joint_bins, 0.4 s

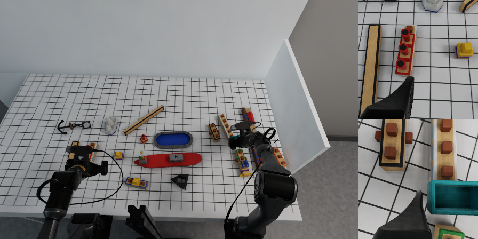R joints -10 96 -54 28 28 -49, 387 -314 68, 48 16 -86, 30 -95 -1, 75. L joints 1 44 -35 3 50 1, 211 310 163, 60 4 -80, 0 -100 -5, 100. Camera -101 -35 988, 54 0 -84, 3 -100 2

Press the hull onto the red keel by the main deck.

129 125 100 105 164 153 143 128 128 128 128 128 128 255
